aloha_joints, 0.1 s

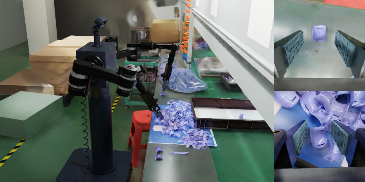R joints -15 88 -88 43 83 53, 462 1 28, 53 8 -85, 52 -82 25, 40. L joints -1 31 -71 85 -101 -22, 466 474 62, -20 -3 -98, -16 99 0, 52. Torso joints 81. Base. Camera 535 -1770 856, -12 93 -34, 99 13 0
[-0.009, 0.546, -1.246, 1.491, -1.769, -0.390, 0.62, -0.268, 1.535, -1.544, 0.751, 1.448, 0.924, 0.48, 0.081, 0.000, 0.000, 0.000]

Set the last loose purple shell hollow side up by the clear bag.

[-0.009, 0.546, -1.246, 1.491, -1.769, -0.390, 0.63, -0.268, 1.535, -1.544, 0.751, 1.448, 0.924, 0.28, 0.081, 0.000, 0.000, 0.000]
